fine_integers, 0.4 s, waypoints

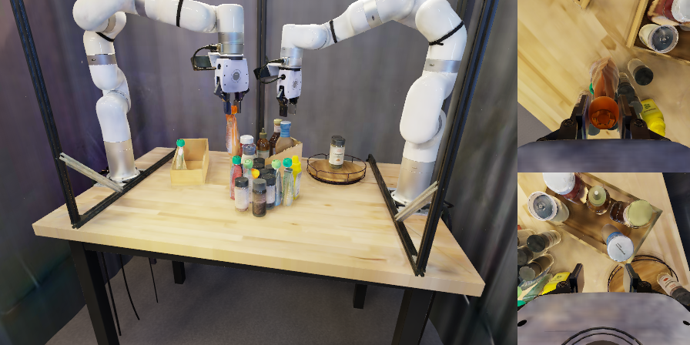R 153 -94 261, 2 3 -100, 89 -46 0, 52. L -41 72 304, 0 1 -100, 77 -64 -1, 30. Camera -1010 -186 502, 91 16 -39, 17 -98 0
15294,-9354,26123,-26678,-16219,-461,5190,-4143,7245,30370,-28362,-13241,-109,3020

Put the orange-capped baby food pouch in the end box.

7358,-11503,22122,-28955,-11241,-1403,5324,-1309,10561,35114,-29050,-11933,-3,0
